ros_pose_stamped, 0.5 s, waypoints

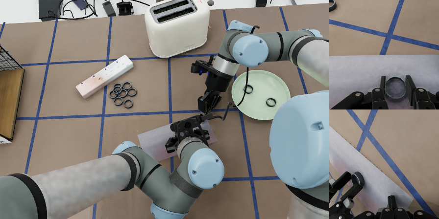R 517 -110 16, -61 36 -71, 45 -58 -68, 0. L 460 -39 23, 59 18 -79, 29 -96 0, 31. Camera 181 -21 813, 42 4 -90, -3 -100 -6
right_pose: {position: {x: 0.5172, y: -0.1103, z: 0.0156}, orientation: {x: -0.858, y: -0.342, z: 0.232, w: 0.305}}
right_gripper: {position: 0.0003}
left_pose: {position: {x: 0.4604, y: -0.0385, z: 0.0233}, orientation: {x: -0.935, y: -0.139, z: -0.324, w: 0.047}}
left_gripper: {position: 0.0308}

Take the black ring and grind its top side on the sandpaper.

right_pose: {position: {x: 0.5171, y: -0.1104, z: 0.0157}, orientation: {x: -0.858, y: -0.342, z: 0.232, w: 0.305}}
right_gripper: {position: 0.0005}
left_pose: {position: {x: 0.4430, y: 0.0174, z: 0.0234}, orientation: {x: -0.935, y: -0.139, z: -0.322, w: 0.049}}
left_gripper: {position: 0.0001}
